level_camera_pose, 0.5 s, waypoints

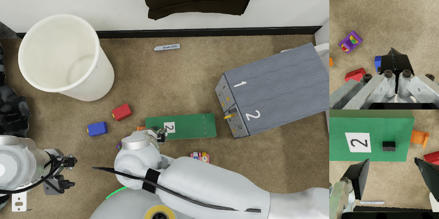R -96 738 71, -3 94 34, -100 -1 -7, 63. L -329 670 -30, 0 100 1, -100 0 -6, 0. Camera 860, -7 98 19, 100 7 0
R476684268497594534400499493063 L418667243500600501400500494000

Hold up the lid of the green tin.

R477697271498594534400500494044
